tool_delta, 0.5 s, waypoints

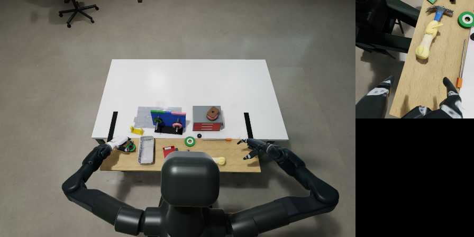R 339 1080 462, -47 87 -14, -25 2 97, 79, tips 8 76 177, 7 170 187, -5 90 119, -23 94 124, -42 95 121. L -314 1216 557, 41 90 -13, 27 2 96, 29, tips -14 109 165, -14 164 173, 1 110 113, 22 112 112, 38 116 113. Camera 1257, -1 85 53, 100 1 0

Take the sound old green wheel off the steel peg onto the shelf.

R500500500500500500505t500501500i500500500l500500500 L505502515500500500471t500500500i500500500l500500500
